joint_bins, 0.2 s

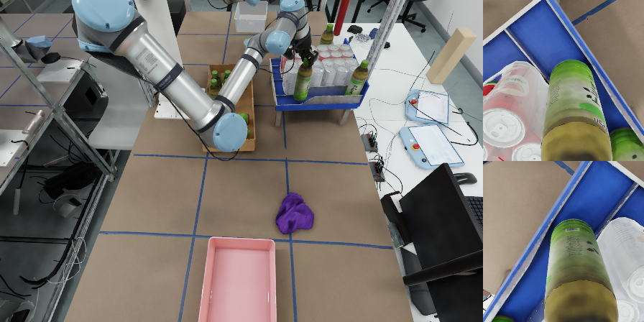R joints 58 -43 98 -86 120 203, 658 -132 374, 36 28 -89, -60 80 1, 44. L joints -59 -131 -105 -94 -119 -207, 634 196 372, 38 -24 -89, 53 85 -1, 43. Camera 436 -1129 1015, -5 58 -81, 100 5 -3

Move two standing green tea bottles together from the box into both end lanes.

129 135 112 136 126 133 14 126 122 143 121 129 124 10
